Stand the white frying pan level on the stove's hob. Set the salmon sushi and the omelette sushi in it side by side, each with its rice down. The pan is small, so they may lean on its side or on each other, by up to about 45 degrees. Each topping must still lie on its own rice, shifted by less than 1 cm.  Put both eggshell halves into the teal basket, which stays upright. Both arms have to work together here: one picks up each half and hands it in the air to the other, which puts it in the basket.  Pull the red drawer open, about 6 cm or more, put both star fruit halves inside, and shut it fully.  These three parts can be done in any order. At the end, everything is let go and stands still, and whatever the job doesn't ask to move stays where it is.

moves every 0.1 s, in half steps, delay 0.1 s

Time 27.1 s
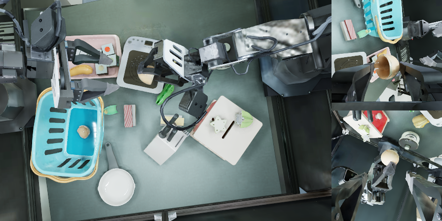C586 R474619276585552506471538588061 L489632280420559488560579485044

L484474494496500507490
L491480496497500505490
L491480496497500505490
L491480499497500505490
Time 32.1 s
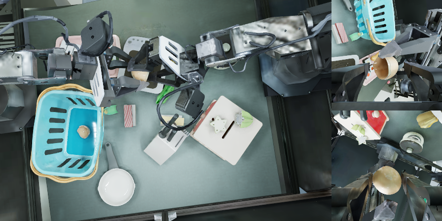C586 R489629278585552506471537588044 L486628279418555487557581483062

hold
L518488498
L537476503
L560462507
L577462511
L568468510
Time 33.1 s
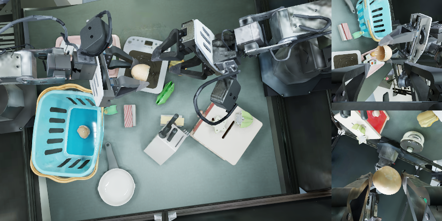C586 R489628278586551506472537588044 L499617282417554487555582483062

L507512500
L506512499
L507512500
L506510499
L506510499
L506510499
L506514499
L506510499
L507512500
L506512499
L506512499
L504510501
L506510499
L506512499
L506512499
L506510499
L504510501
L506510499
L506512499
L506510499
L506510499
L506510499
R484506492502502504490 L527512506488510492500
R469512482502504508490 L549518509476522486500
R436526462505512521490 L581522516460538478500
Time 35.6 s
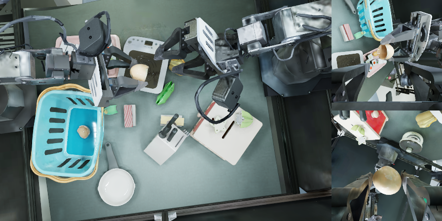C586 R487629277585552506471536589044 L502618282417555488556579476062

R411538442509518530490 L600524519450548474500
R388546430512524539490 L611526524445552470500
R373550424515530549490 L614528524444554469500
R363554420516534554490 L615530527445556468500
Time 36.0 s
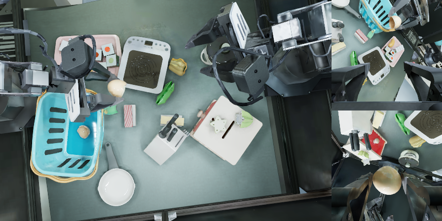C586 R471634268575567501476526594044 L519619285422563492552556435062

R362554422519534558490 L616530525445554468500
R366554424519534558490 L610532523446552469500
R366554427518534556490 L604532522448550470500
R376552433517528550490 L579528519459540475500
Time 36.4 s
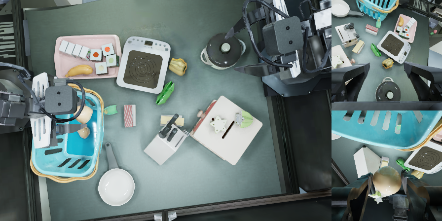C586 R447642255548588496491510599044 L539621288431572492530518406062

R384552439515524546490 L559526516471528478500
R404560450513520538490 L532522510486516486500
R420570461512518532490 L514520504495506489500
R452584478509510523490 L502518501500500493500
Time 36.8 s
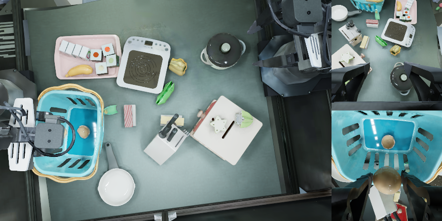C586 R429649244526597497506502600044 L548622291435575490515500401062

R475594490506506516490 L502518501502500494500
R489598498503500509490 L501518503
R493600500503498507490 L499518502502500494500
R494600498 L499518502502500494500
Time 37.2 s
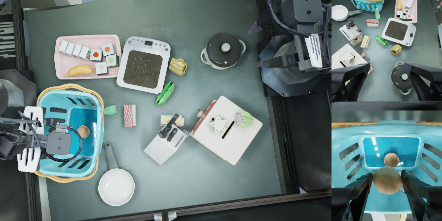C586 R425664242519598498510500600044 L548622290435576490514499401062

R494598501 L501516503
R494586501 L501516503
R493572500 L499518502502500494500
R492560502 L499518502502498494500
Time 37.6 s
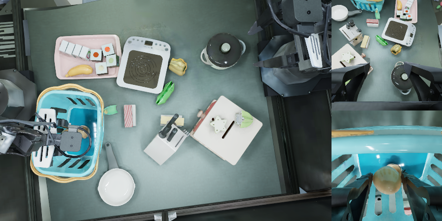C586 R425678242519598498509500600044 L548622290435576490514499401062

R491550503 L501516503502498494500
R491532503 L501518503502500494500
R489520502 L499518504503500495500
R489514502504498505514 L501516503503500495500
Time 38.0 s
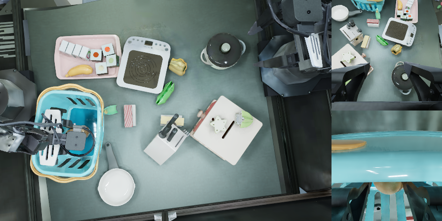C586 R425684242519598498510500600044 L548622290436576490514499401062

R489512502504500505513 L499518502502500494500
R488512504503500507510 L500518500502498494500
R489512505 L500518500502498494500
R489512505 L499516502
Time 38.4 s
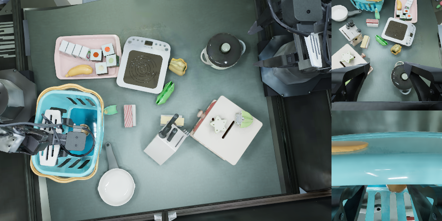C586 R425684242519598498509500600055 L548622291435576490514499401062

R489512505 L499516502503498495500
R489512505 L499516502503498495500
R489512505 L499518502503498495500
R491512506 L501518503503498495500
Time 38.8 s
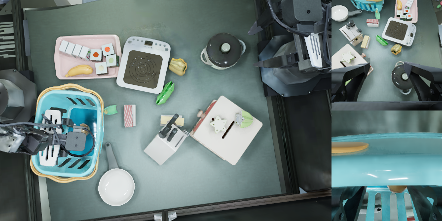C586 R425684242519598498510500600055 L548622290436576490514498401062

R491512506 L501516503503498495500
R489512505 L499518502502498494500
R491510503 L499518502503498495500
R491510503 L501516503503500495500
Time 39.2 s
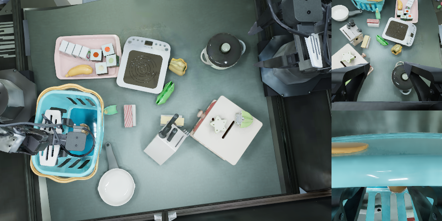C586 R425684242519598498510500600055 L548622290435576489515498401062

R492510504 L501516503503500495500
R492510504 L499516502502498494500
R492512504 L499516502502498494500
R492510504 L499516502502500494500
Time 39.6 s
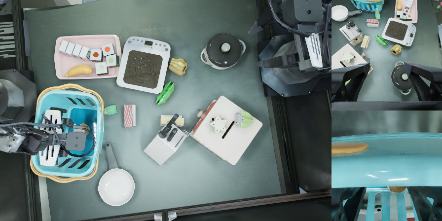C586 R425684242519598498510500600055 L548622290435576490514499401062

R492510504 L501518503504500493500
R491510503 L499516502503498495500
R492510504 L498516499502498494500
R492510504 L499518502502498494500
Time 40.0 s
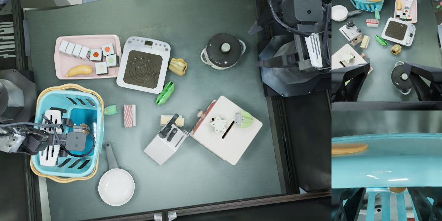C586 R425685242519598498510500600055 L548622291435576490514499401062

R491510506 L499516502502498494500
R492510504 L499516502502500494500
R491510503 L498516503503500495500
R491510503 L498516503503500495500
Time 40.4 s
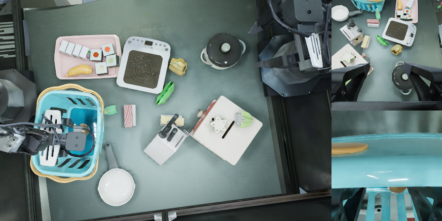C586 R425685242519598498510500600055 L548622290435576490514498401062

R492510504 L499516502502498494500
R492510504 L500516500502498494500
R492510504 L499518502502498494500
R491510503 L498516503503500495500
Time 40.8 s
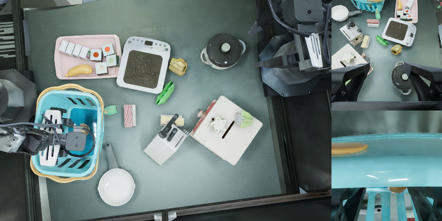C586 R425685242519598498510500600055 L548622290435576489514498401062

R492510504 L498516503503500495500
R492510504 L499516502503500495500
R491510506 L500516500502498494500
R492510504 L498516499502498494500
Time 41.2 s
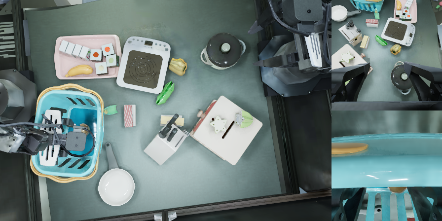C586 R425685242519598498510500600055 L548622291435576490514499401062

R491510503 L500516500502498494500
R491510503 L499516502503498495500
R492510504 L498516503503500495500
R489490505 L499516502503498495500
R491468506 L500516500502498494500
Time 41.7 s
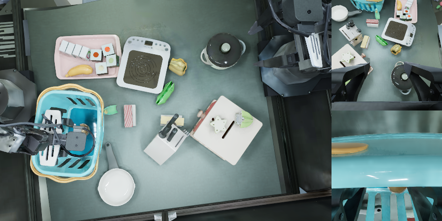C586 R425684242518598498510500600055 L548622291435576490514499401062

R493426503 L500516500502498494500
R501392498 L499516502502498494500
R507370493501484506477 L499516502503498495500
R516364487502470508477 L499518504504500493500
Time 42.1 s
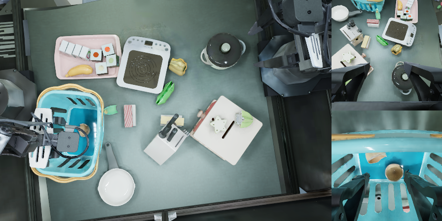C586 R424671243517599500508499600050 L548622290435575489514498401062

R536388471502462511487 L498516503503500495500
R551414457502460511500 L499516502502500494500
R579446433503452517500 L500516500502498494500
R600464416504442519500 L500516500502498494500
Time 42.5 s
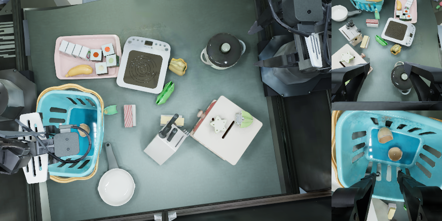C586 R431652237511599504484498599033 L548622291435576490514499401062

R614480403504434522500 L499516502502498494500
R619490399503428524500 L499516502502498494500
R618502396503428524500 L499516502503500495500
R619510399503428524500 L498516503503500495500
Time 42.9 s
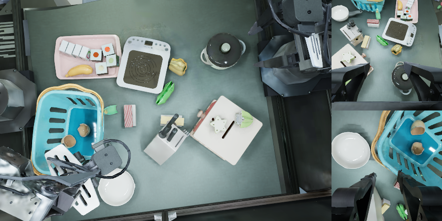C586 R452649220496600507445492583033 L548622290435575489514498401062

R610532408503430524500 L499516502503498495500
R604550418503432521500 L500516500502498494500
R584576436502440518500 L499518502503498492500
R568594449502446518500 L499516502503498495500
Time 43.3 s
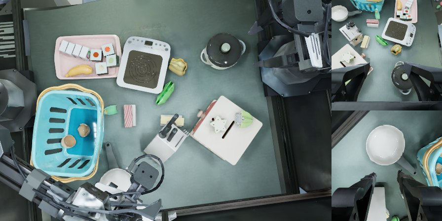C586 R472656203481598504417482553033 L548622290435576490514499401062

R540592466501460513500 L499518502503498495500
R515584481501470510500 L498516503503500495500
R501558491499484504500 L499516504503500495500
R493544500501492503500 L499516502502498494500
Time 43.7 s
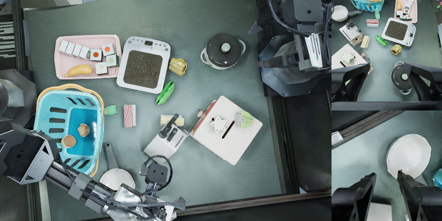C586 R479672197474597500409476533033 L548622291435576490514499401062

R491524503502494504500 L500516500502498494500
R493504503 L499516502503498495500
R495492504 L498516503503500495500
R495494504 L499516502503498495500
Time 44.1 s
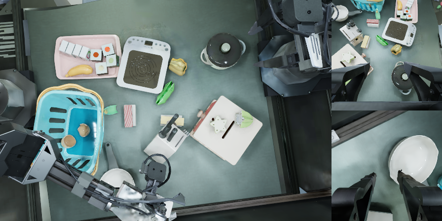C586 R478678196473596500409475532033 L548622290435576490514499401062

R496492502 L499516502502498494500
R496492502 L499516502502500494500
R498492503 L499516502502500494500
R495492504 L499516502503498495500
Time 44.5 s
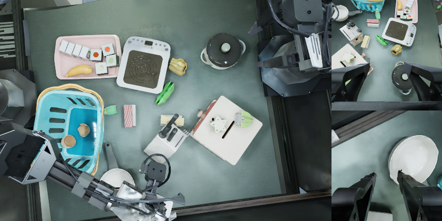C586 R478678196473596500409475532033 L548622290435576489514499401062

R496492502 L499516502502498494500
R496492502 L499516502503498495500
R496492502 L499516502503500495500
R496492502 L499516504503500495500
R496492502 L499516502502498494500
R496490502 L499516502502498494500
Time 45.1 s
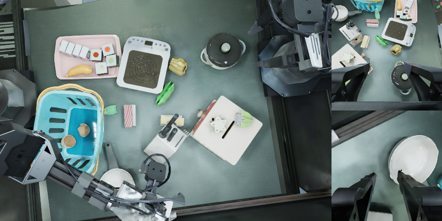C586 R478678196473596500409475531033 L548622290435575490514499401062

R497490501 L499516502502500494500
R498494503 L499516502504500493500
R499492502 L499516502504500493500
R499494502 L499518502502498494500
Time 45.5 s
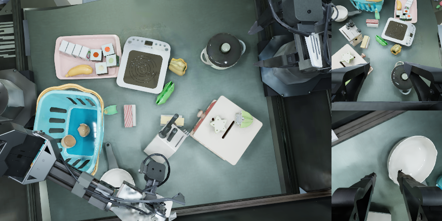C586 R478678197473596500408474531033 L548622291435576490514499401062

R501492503 L497516501502498494500
R501494503 L498516503502500494500
R501492503 L498516503503498495500
R499492502 L498516503503498495500
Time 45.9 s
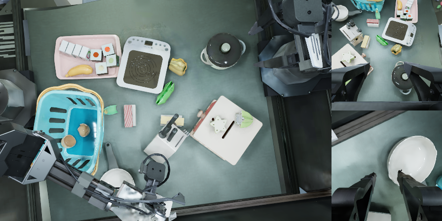C586 R478678197472596500408474530033 L549622290435576490514499401062

R499492502 L498516503503500495500
R499494502 L498516503503500495500
R500494500 L499518502502498494500
R500494500 L499516502502498494500
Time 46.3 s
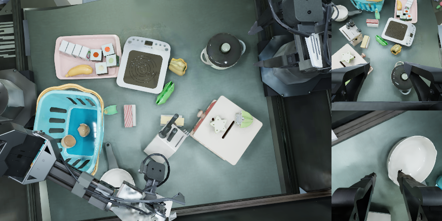C586 R478678197472596500408474530033 L548622290435576490514499401062

R501494503 L499516502502500494500
R500494500 L498516503503500495500
R502494501 L498516503503500495500
R502494501 L499516502502498494500
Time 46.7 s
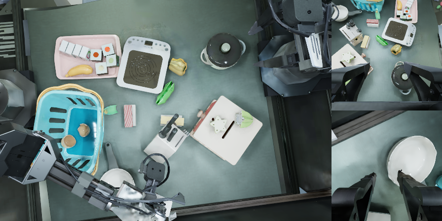C586 R478678197472596500408473530033 L548622291435576490514499401062

R502494501 L500516500502498494500
R502492501 L499516502502500494500
R502494501 L498516503503500495500
R502494501 L499516502502498494500
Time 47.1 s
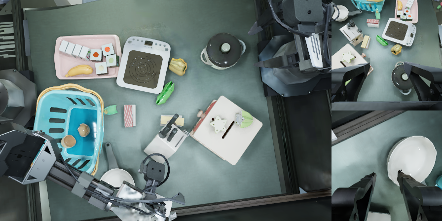C586 R478678197472596500408473530033 L548622290435575490514499401062

R501494503 L499516502502500494500
R502494501 L499516502502500494500
R500494500 L499516502504500493500
R501494503 L499516502503498495500
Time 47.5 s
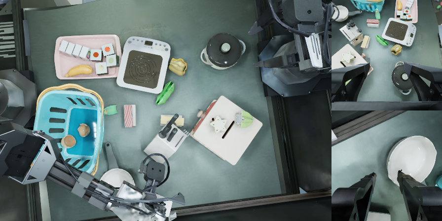C586 R478678197472596500408473530033 L548622291435575490514499401062

R500494500 L500516500502498494500
R502492501 L499516502502498494500
R502494501 L498516503503498495500
R500494500 L499516504503500495500
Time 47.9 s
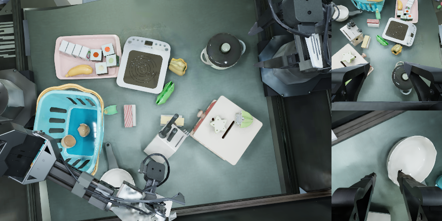C586 R478678197472596500408473530033 L548622290435576489514498401062

R500494500 L498516503503500495500
R502494501 L498518503503500495500
R502494501 L499516502502500494500
R502494501 L500516500502498494500
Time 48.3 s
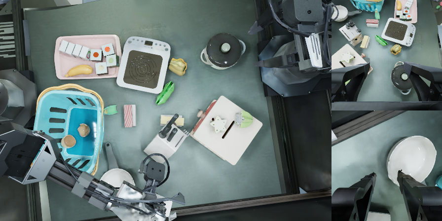C586 R478678197472596500408473530033 L548622291435575490514499401062

R502494501 L499516502502498494500
R497508501 L499516502502498494500
R493524503502500501500 L499516502502500494500
R489532502 L498516503503500495500
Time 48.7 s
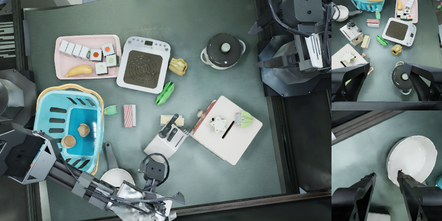C586 R477679197472596500409473530033 L548622290435576489514498401062

R489534502 L498516503504498493500
R488534499 L499516502502498494500
R488528497 L499516502502500494500
R488526497 L499516502503500495500
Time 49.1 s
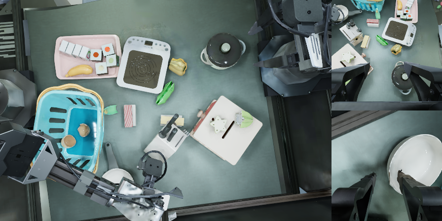C586 R476687198471596501408472529033 L548622290435576490514499401062

R491522496 L499516502503498495500
R492510494 L499516502502498494500
R494500494 L499516502502498494500
R496494492 L499518502502500494500
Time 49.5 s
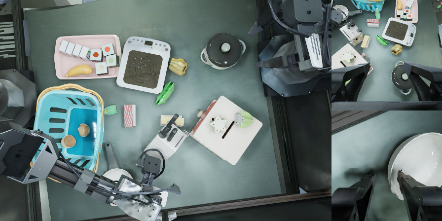C586 R475691198471596501408472528033 L548622290435576489514498401062

R497492493 L498516503503500495500
R496492492 L498516503503500495500
R497492493 L499516502503498495500
R496492492 L499516502502498494500
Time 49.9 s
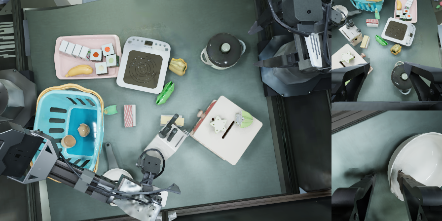C586 R475691198471596501408472528033 L548622291435576490514499401062

R496492492 L498516499502498494500
R496492492 L499516502502498494500
R496492492 L499516502503498495500
R496492492 L498516503503500495500
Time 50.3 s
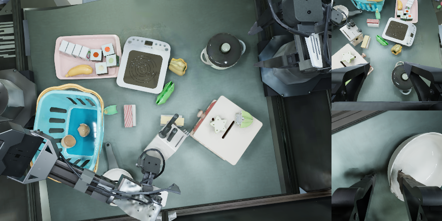C586 R475691198471596501408472528033 L548622290435576489514498401062

R497492493 L498516503503500495500
R496492492 L499516502502498494500
R496492495 L500514500502498494500
R496494492 L499516502502498494500
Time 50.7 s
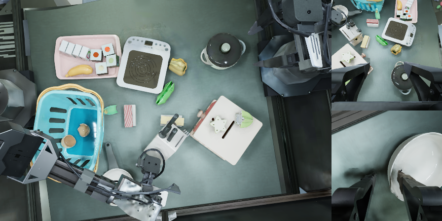C586 R475691198471596501408472528033 L548622290435576490514499401062

R496492492 L499516502503500495500
R496494495 L499516502503500495500
R494496494 L499518502503498495500
R496496495 L499514502502498494500
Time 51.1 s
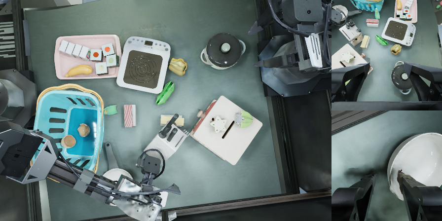C586 R475690198471596500408472528033 L548622291435576490514499401062

R496498495 L499516502502498494500
R496498495 L498516503502500494500
R496498495 L498516503503500495500
R494498494 L498516503503500495500
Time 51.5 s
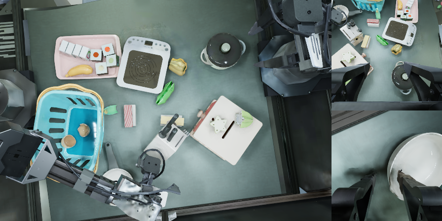C586 R475690198471596500408472528033 L549622290435576489514498401062

R494498494 L498516503503500495500
R496496495 L499516502503498495500
R498498496 L500516500502498494500
L497516501502498494500
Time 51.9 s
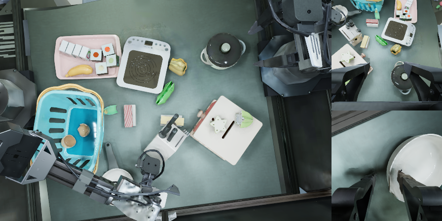C586 R474690198471596500408473529033 L548622291435576490514499401062

R498498499500502500467 L500516500502498494500
R499498497500502500467 L499516502503498495500
R506480502498504499481 L498516503503498495500
R516464508498506496494 L499516502503498495500
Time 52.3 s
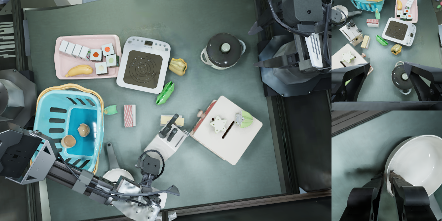C586 R474690198471596501409472530006 L548622290435576490514498401062

R533442512494510491494 L498516503503500495500
R549424514492512487495 L499516502503500495500
R558408525491518482495 L499516502502498494500
R562398537492524480495 L500518500502498494500
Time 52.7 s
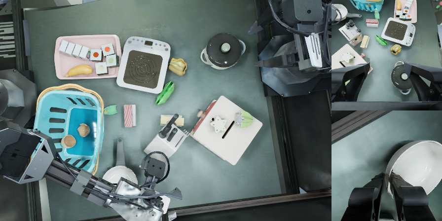C586 R478681199474597500411476538005 L548622291435576490514499401062

R549394560495532482495 L499514502502498494500
R535392581497540486495 L498516503503500495500
R518406606504542491495 L498516503503500495500
R506422624506540494495 L498516503503500495500
